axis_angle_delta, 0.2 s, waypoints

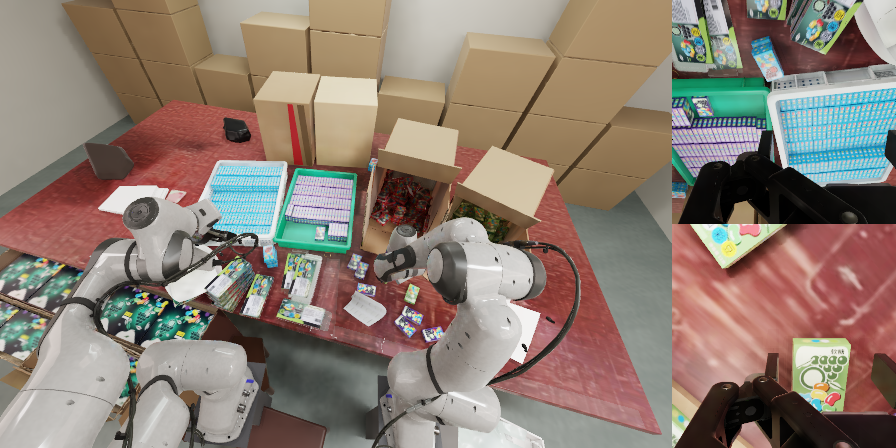R 468 -256 31, 0 1 -100, -55 84 0, 75. L 353 360 394, 47 2 -88, 2 100 3, 88. Camera -114 -45 1078, 64 4 -77, 9 -100 2

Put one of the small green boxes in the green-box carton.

right position: 0.4 0.2 -2.3; rotation: -0.25 0.49 -0.84 0.8; gripper: 7.4
left gripper: 8.8
